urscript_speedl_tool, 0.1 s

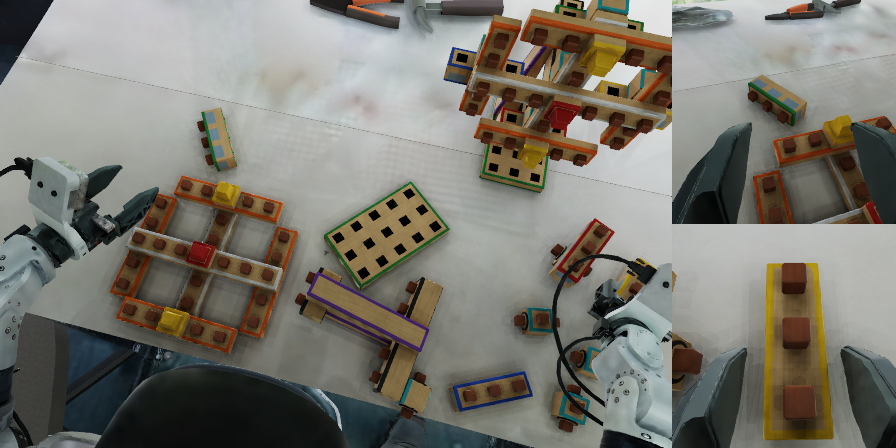R 398 657 161, 49 65 58, 77 -1 -64, 55. L -250 543 278, 51 31 80, 85 -1 -53, 56. Camera 687, 0 92 38, 100 0 0

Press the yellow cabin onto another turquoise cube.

speedl(in_tool([-0.002, 0.003, 0.033, 0.00, 0.00, 0.00]), a=5) # right
rq_move(82) # right
speedl(in_tool([0.000, 0.000, 0.000, 0.00, 0.00, 0.00]), a=5) # left
rq_move(83) # left
